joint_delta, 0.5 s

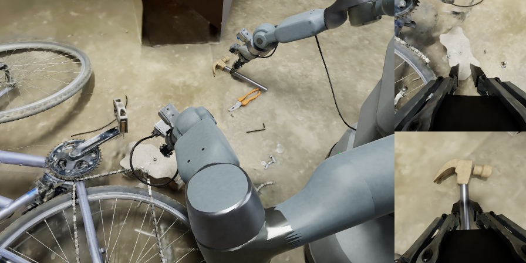R joints -31 51 -23 42 73 -28 8, 548 -475 18, 41 -9 -91, -22 -98 0, 21. L joints -15 -48 85 -91 -112 21 -32, 552 152 214, 42 -14 -89, -31 -95 0, 25. Camera 247 559 1052, 24 -51 -83, -90 -43 0

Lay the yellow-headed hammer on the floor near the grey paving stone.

R489470513562520478533479 L500500500500500500500501
